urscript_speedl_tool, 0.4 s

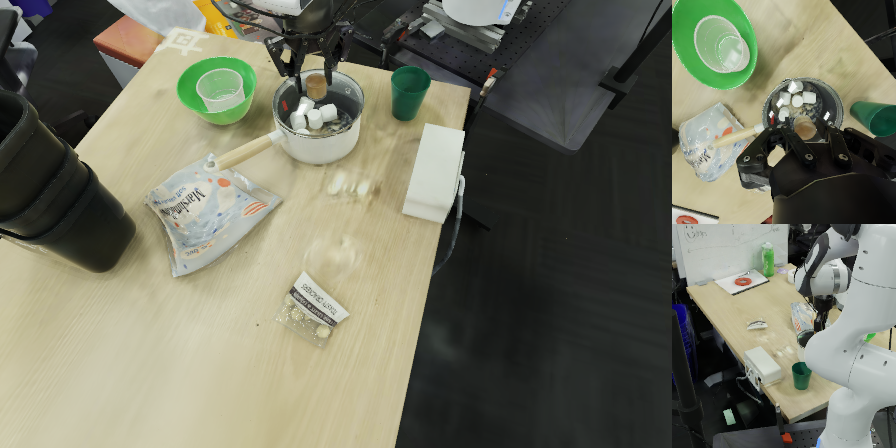R -44 450 517, 0 100 0, 94 0 35, 51. Camera 577, -1 88 47, 100 1 0

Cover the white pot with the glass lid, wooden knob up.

speedl(in_tool([0.001, 0.002, -0.056, -0.01, 0.00, 0.00]), a=5)
rq_move(46)
